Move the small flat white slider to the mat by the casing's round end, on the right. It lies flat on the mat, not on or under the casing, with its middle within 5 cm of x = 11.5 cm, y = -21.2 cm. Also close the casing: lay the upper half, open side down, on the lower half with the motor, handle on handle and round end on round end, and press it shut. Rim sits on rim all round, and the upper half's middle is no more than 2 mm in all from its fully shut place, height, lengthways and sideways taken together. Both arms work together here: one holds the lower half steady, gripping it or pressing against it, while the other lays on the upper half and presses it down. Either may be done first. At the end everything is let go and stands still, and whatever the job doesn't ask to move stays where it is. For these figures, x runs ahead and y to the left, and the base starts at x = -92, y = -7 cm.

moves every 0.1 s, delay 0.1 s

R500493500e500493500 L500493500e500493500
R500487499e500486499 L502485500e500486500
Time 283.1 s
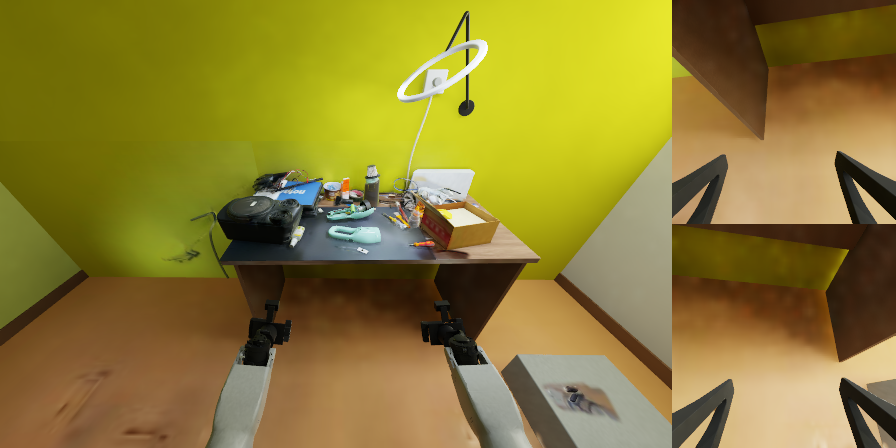C534 R591687364510562578599486498089e579656213 L443686365493560579599514498090e449656213 E500533

R500480499e500480499 L502479500e500480500
R500478499e500478499 L502476500e500478500
R500478499e500478499 L501476500e500477500
R500478499e500477499 L500477500e499477500
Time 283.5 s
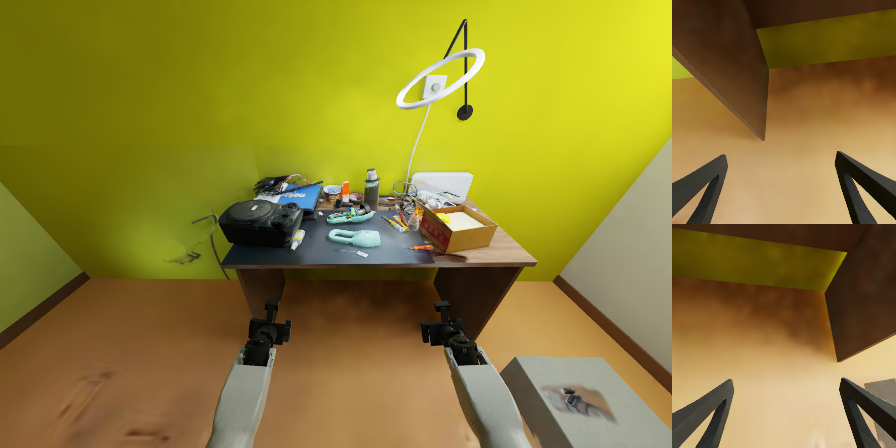C534 R591687364510562578599486498089e579657213 L443686365493560579599514498090e449657213 E500533

R500478499e500477499 L500477500e500477500
R500478499e500477499 L500477500e500477500
R500478499e500478499 L501477500e500478500
R499477500e500478500 L501476500e500478500
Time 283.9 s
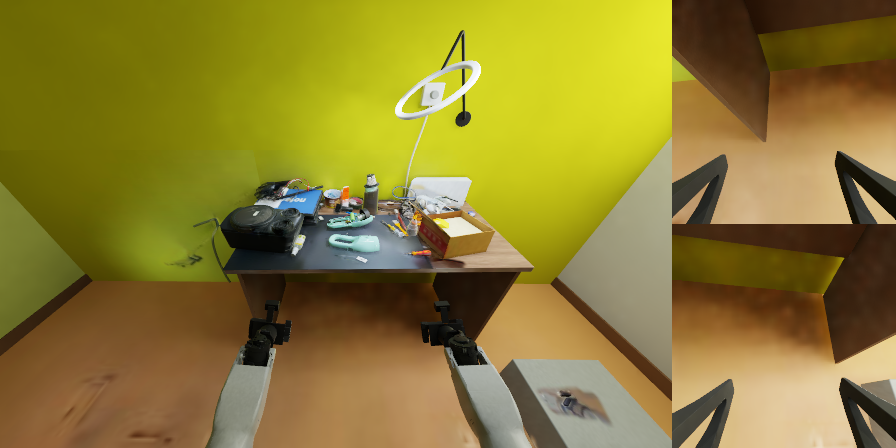C534 R591687364510562578599486498089e579657213 L443686365493560579599514498090e449657213 E500533

R500477500e500478500 L501477500e500478500
R500477500e500477500 L501477500e500477500
R500477500e500477500 L500476500e499477500
R500477500e500477500 L500476500e499477500
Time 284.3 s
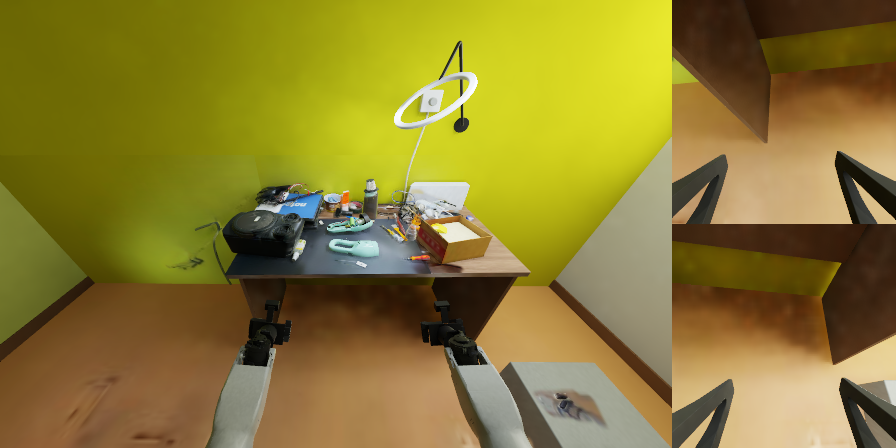C534 R591687364510562578599486498089e579657213 L443686365493560579599514498090e449657213 E500533

R500477500e500477500 L501477500e500477500
R499477500e500477500 L501477500e500477500
R500477500e500478500 L500477500e500478500
R500478500e500478500 L500477500e500478500
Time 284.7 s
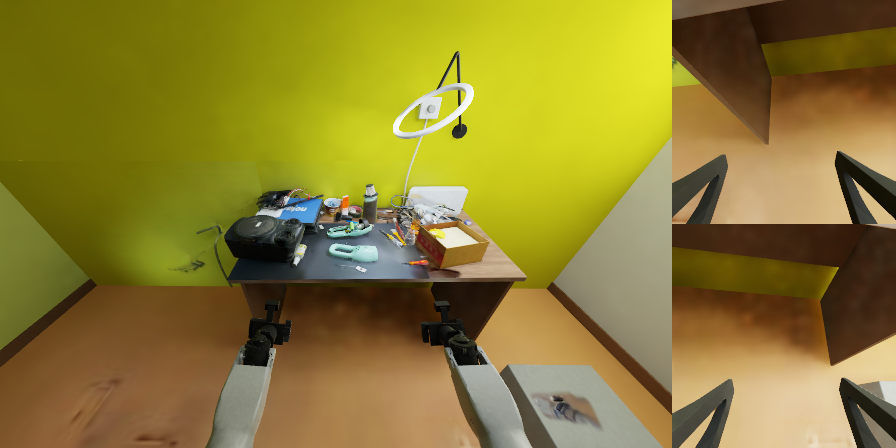C534 R591687364510562578599486498089e579657213 L443686365493560579599514498090e449657213 E500533

R500477500e500478500 L501477500e500478500
R500477500e500477500 L501477500e500477500
R500477500e500477500 L501476500e500477500
R500477500e500477500 L501476500e500477500
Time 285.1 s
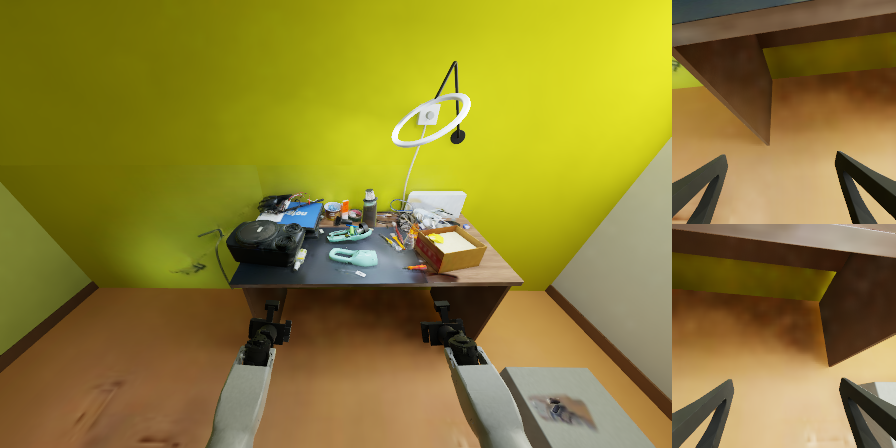C534 R591687364510562578599486498089e579657213 L443686365493560579599514498090e449657213 E500533

R500477500e500477500 L500477500e500477500
R500477500e500477500 L500477500e500477500
R500478500e500478500 L501477500e499478500
R500478500e500478500 L501477500e499478500
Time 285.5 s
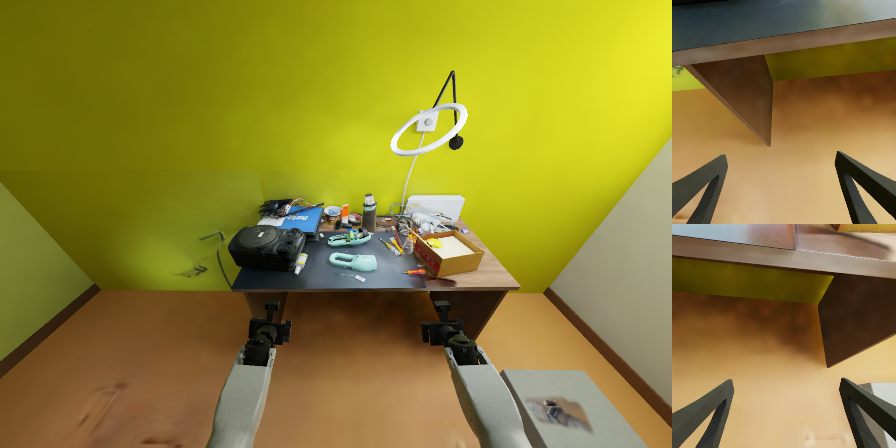C534 R591687364510562578599486498089e579657213 L443686365493560579599514498090e449657213 E500533

R500478499e500478500 L500477500e500478500
R500477500e500477500 L500477500e500477500
R500477500e500477500 L501476500e500477500
R500477500e500477500 L501476500e500477500
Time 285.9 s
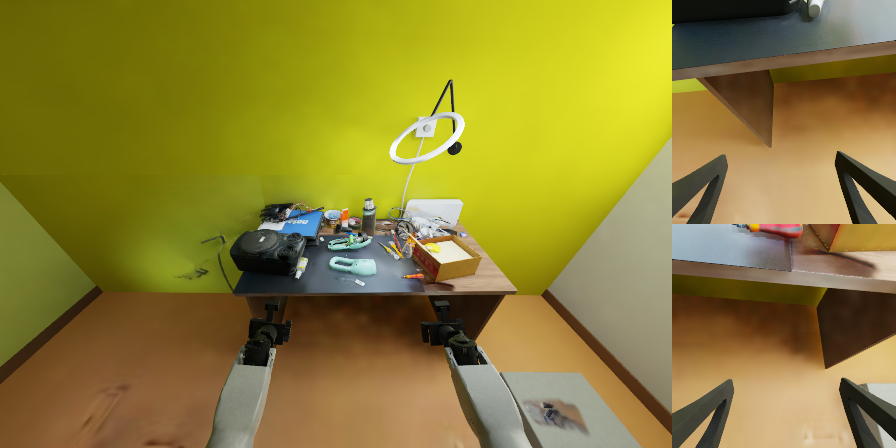C534 R591687364510562578599486498089e579657213 L443686365493560579599514498090e449657213 E500533

R500477500e500477500 L501477500e500477500
R500477500e500477500 L500477500e500477500
R500477500e500478500 L500477500e500477500
R500477500e500478500 L501477500e500478500
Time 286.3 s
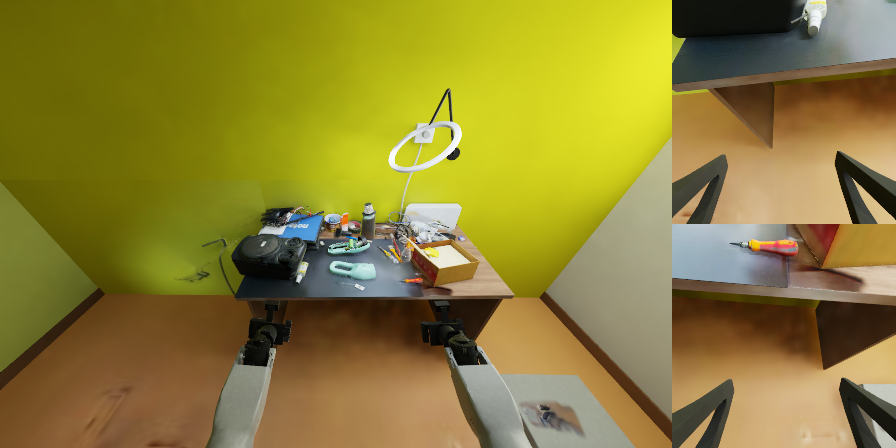C534 R591687364510562578599486498089e579657213 L443686365493560579599514498090e449657213 E500533

R500477500e500478500 L501477500e500478500
R500477500e500477500 L500477500e500477500
R500477500e500477500 L500476500e500477500
R500477500e500477500 L501477500e500477500
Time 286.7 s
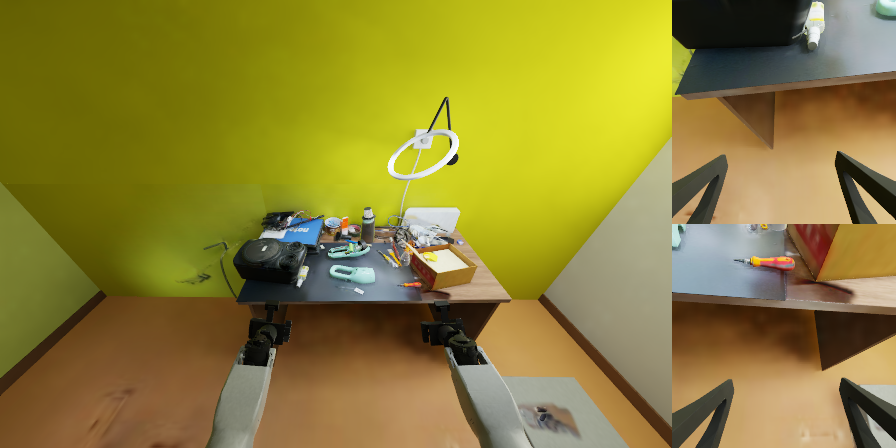C534 R591687364510562578599486498089e579657213 L443686365493560579599514498090e449657213 E500533

R500478500e500478500 L500477500e499477500
R500477500e500478500 L500477500e499478500
R500478500e500478500 L500477500e500478500
R500478500e500477500 L500477500e500477500
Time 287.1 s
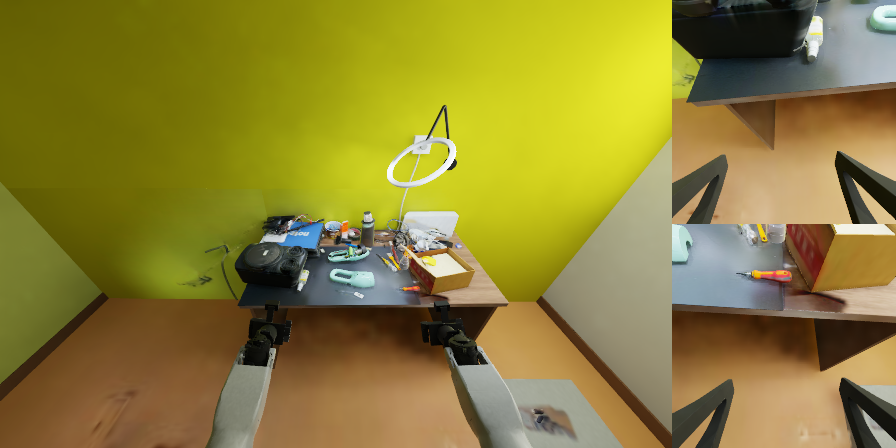C534 R591687364510562578599486498089e579657213 L443686365493560579599514498090e449657213 E500533

R501477500e500477500 L500476500e500477500
R500477500e500477500 L500477500e500477500
R500483500e500482500 L500482500e500482500
R500490500e500489500 L501489500e500489500
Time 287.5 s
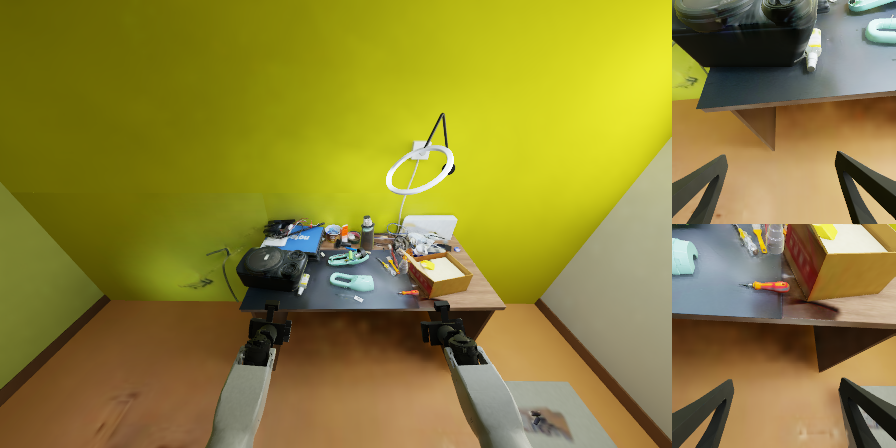C534 R591687364510562578599486498089e579658213 L443685365493560579599514498090e449658213 E500533

R500496500e500495500 L501495500e500495500
Re500496500 L500498500e500496500
Re500497500 Le500497500
Re500497500 Le500497500
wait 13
R497498490501499501495 L512500492498507503500
R493498480501498501495 L523501483496514505500
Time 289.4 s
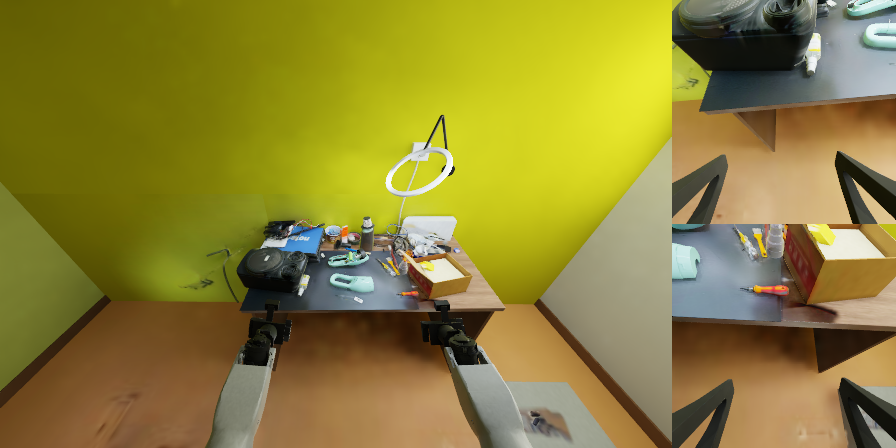C534 R590686362510561578599486499086e579657210 L447685363497561579598516492090e445656211 E500533

R491501473501498501491 L527503477494518506494
R491502472501498501494 L522505476494517507494
R490501473501498502491 L521503478495517508493
R490499474501498502494 L522501479495517508500
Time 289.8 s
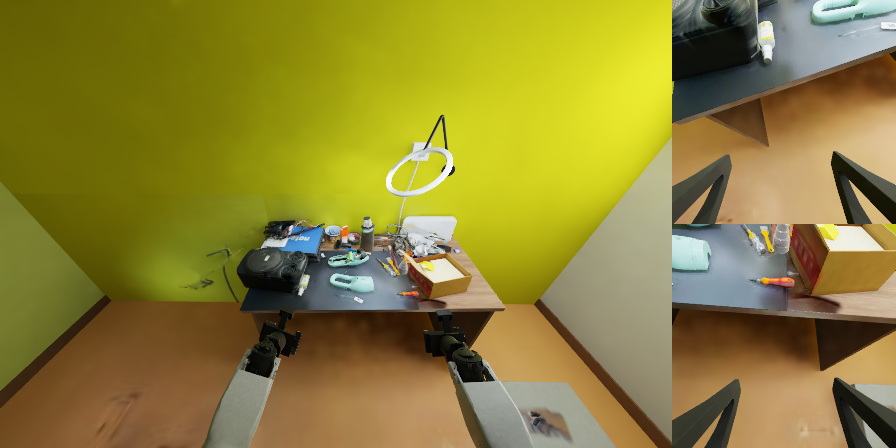C534 R588686353507561579599487501075e579656202 L457686355509567574593522469082e434654208 E500533

R491499475501498502491 L524502479494517507495
R490499474502498502494 L524502480495517507500
R489499474502498502491 L523500481495517507494
R489500473501498502495 L523499482495517507500
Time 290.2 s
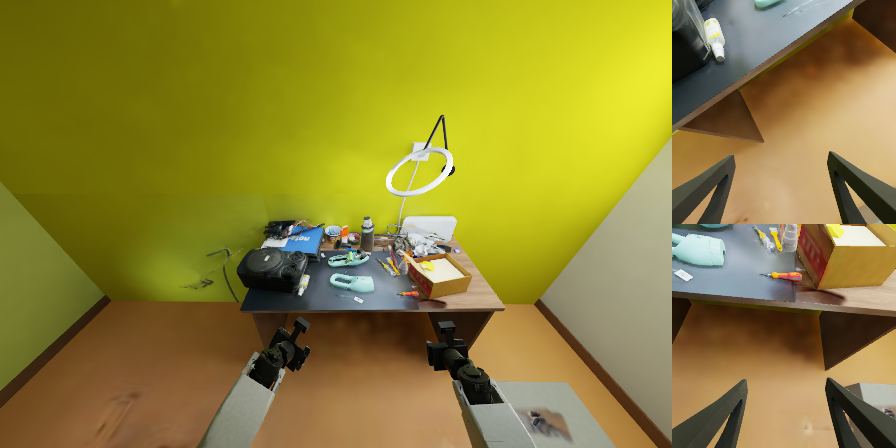C534 R585686344504559581599489503063e579655191 L469690345520575563579525445075e421650209 E500533

R489500473501498502492 L522496484496517507495
R489499474501498502494 L522497484497517507500
R489500474501498502491 L523498483496517507494
R488500474501498502494 L523499484496517507500
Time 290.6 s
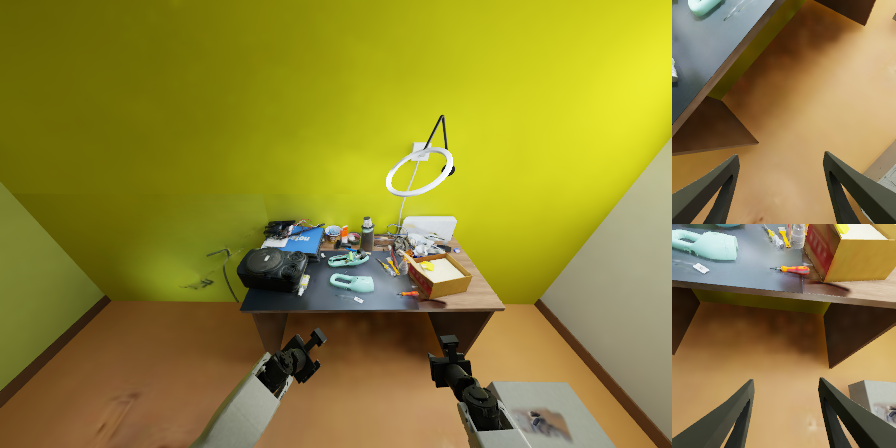C534 R580686333501557582599491506050e578652179 L482691335529582550558527423066e410644215 E500533

R489500473501498502491 L523497486496517507495e486489522
R489499473501498503494 L522496487496517507500e490491523
R489499473501498503491 L525497485496517506495
R489499474502498502494 L528497484496517506500
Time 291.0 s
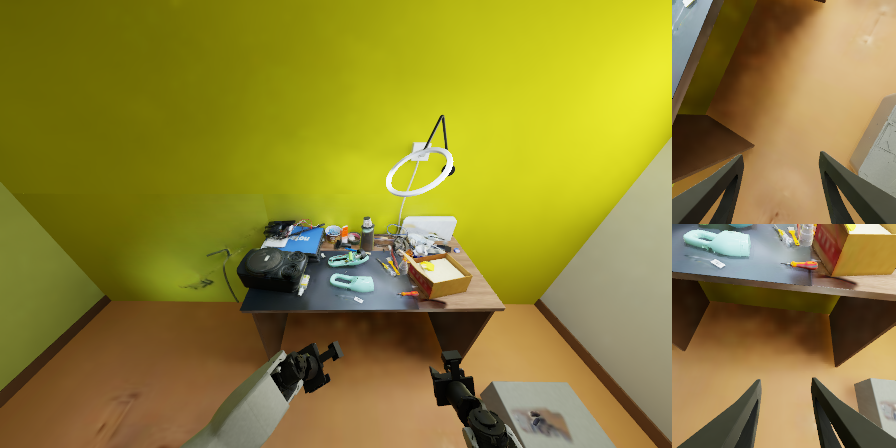C534 R577686324497556583599493508039e578649170 L492692327532587537537524410061e406641223 E500533

R489500474501498502491 L524497486496517506494
R489500473501498502495 L524496488497517506500
R490499473501498502491 L524496489497517506494
R489499473501498502494 L525496488496517506500e509497527
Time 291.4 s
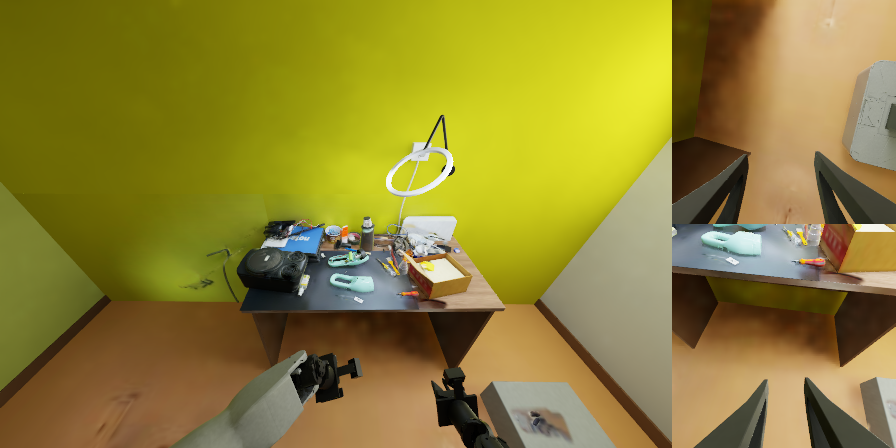C534 R573686314494554584599495510027e578644161 L503693318532592522511519403053e405638234 E500533

R489499474501498502491 L526496488496517506495e513499526
R489499474501498502495 L530497488497516506500
R490499473501498502491 L532499483495517505495
R490499473501498502494 L530497487496517505500
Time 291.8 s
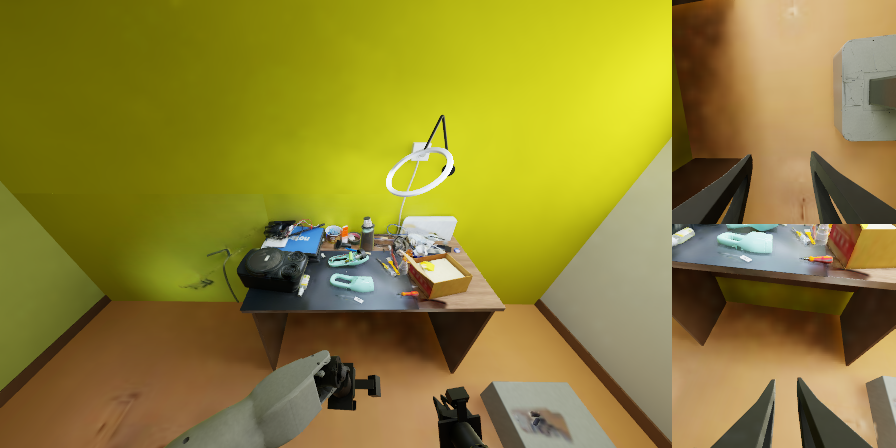C534 R570686305491552585599497513015e577639152 L513694308527596507485511402047e408638244 E500533

R493499483 L517496498499510503500
R494499485 L516495500500509503500e516503510
R494497487502499501500 L517498494498510503500e519505509
R493497485 L520502488496510503500
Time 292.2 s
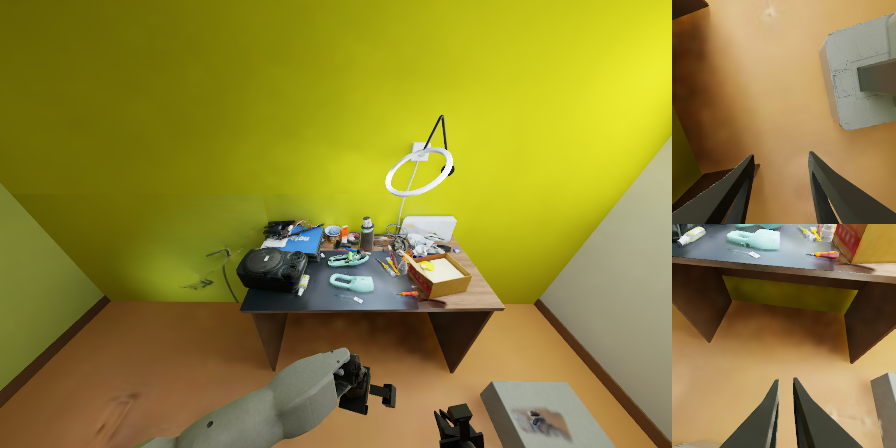C534 R567685298488551585599498514012e577635146 L519693308521598503470509405045e413638251 E500533

R496501488 L515500489497507501500
R497499491500499501488 L510498498499505502493
R497497493501499501488 L508497500499505502493e512503504
R497497493 L509498500499505502500e513504502
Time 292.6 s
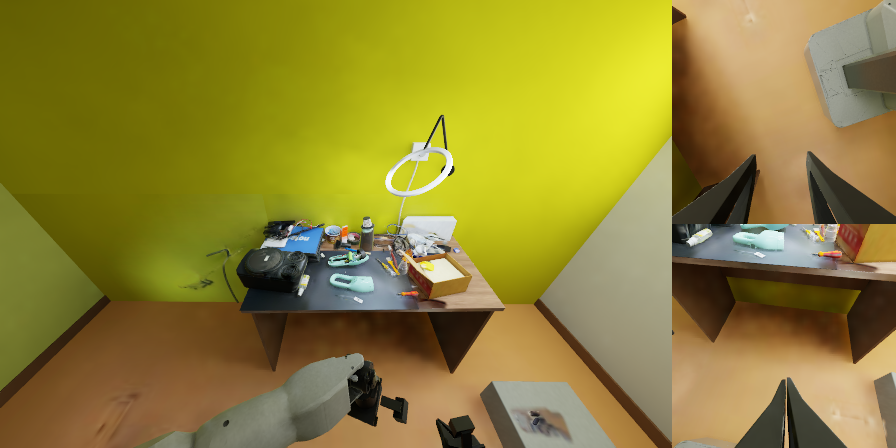C534 R566686294487551585599499515000e577632142 L523694303518598496461503408037e418639253 E500533

R497499492 L512498495499505501500
R497499493 L508501492498504501500
R497497495e506494496 L507501494498504501500
R498497495501499500500e507494496 L507500496499504501500
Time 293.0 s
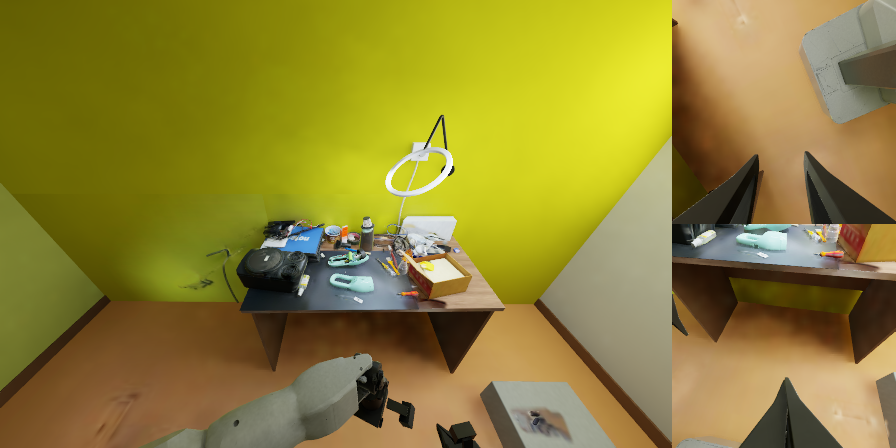C534 R565686292487551585599500515000e577630140 L527695299517598492455500410037e421640255 E500533

R498497495 L507498499499504501500
R500498496 L504497501
R500498499 L502499501
R500497500
